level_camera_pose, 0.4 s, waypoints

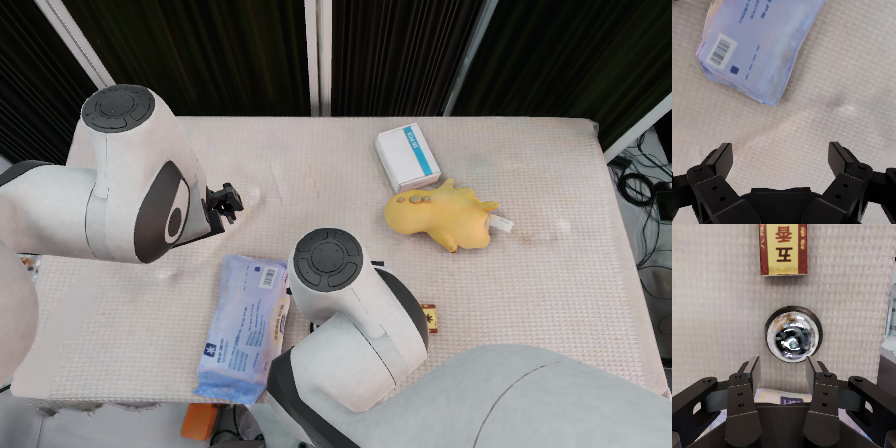R 0 744 133, 0 100 2, 0 2 -100, 42. L -207 697 265, 0 100 0, -94 0 -34, 85. Camera 845, 2 93 36, 100 -2 0
R500686283500600502500502400042 L448674316500600500406500466085

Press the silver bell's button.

R502687280500600500501500400000
